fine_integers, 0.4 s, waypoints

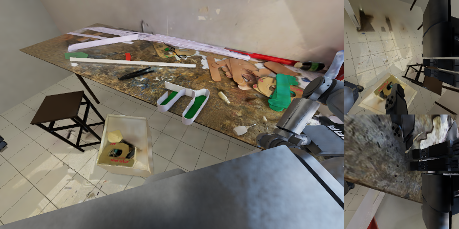R 103 -706 12, -5 -13 -99, 84 53 -11, 17, tips -109 -56 138, -103 -71 135, -80 -88 134, -52 -80 42, -35 -101 41. L 404 672 101, -5 10 -99, 29 96 8, 84, tips -107 40 151, -144 128 148, -122 149 150, -47 84 40, -29 104 41. Base. Head -14 52. Camera 34 -16 565, 59 -15 -79, -25 -97 0
10328,-70610,1193,15022,27329,-2177,1719,-10878,-5644,13754,-10270,-7132,13488,-8018,-8828,13449,-5151,-8006,4157,-3480,-10126,4085,40405,67190,10063,-4415,-30424,-1347,8359,-10696,3976,15150,-14448,12809,14752,-12219,14904,14971,-4712,8397,3965,-2857,10360,4067,0,0,0,-2505,8990

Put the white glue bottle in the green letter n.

10422,-70696,9482,15016,27315,-2277,1448,-10877,-5647,13751,-10270,-7132,13488,-8019,-8828,13449,-5158,-8011,4144,-3490,-10133,4065,40403,67183,10055,-4431,-30409,-1374,8142,-10681,3903,15183,-14462,12823,14750,-12234,14920,14969,-4721,8403,3942,-2856,10357,4062,0,0,3,-2494,8980
